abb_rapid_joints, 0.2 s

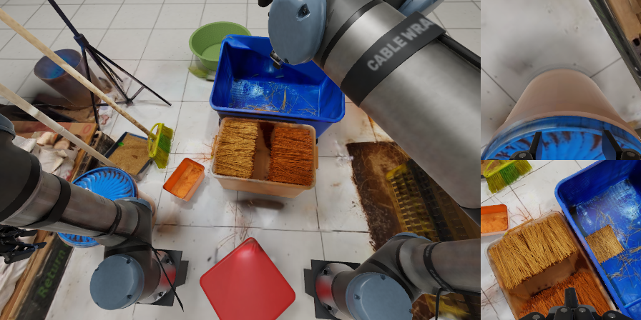R joints -53 -91 -83 -78 92 -20, 537 -63 661, 23 22 -95, 83 -55 7, 0. L joints 15 -90 -127 -66 80 -40, 83 692 330, 22 -16 -96, 57 82 -1, 60. Camera 71 -3 1015, 44 5 -89, 6 -100 -3
T_ROB_R: MoveAbsJ [-53.3,-91.2,-83.1,-77.7,92.2,-20.4], vmax, fine, tool0;
T_ROB_R: g_MoveTo 0.0;
T_ROB_L: MoveAbsJ [14.9,-89.6,-127.2,-65.7,79.9,-39.6], vmax, fine, tool0;
T_ROB_L: g_MoveTo 60.3;

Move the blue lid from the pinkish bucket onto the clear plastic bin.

T_ROB_R: MoveAbsJ [-46.8,-103.5,-73.6,-77.8,96.0,-32.1], vmax, fine, tool0;
T_ROB_L: g_MoveTo 59.8;
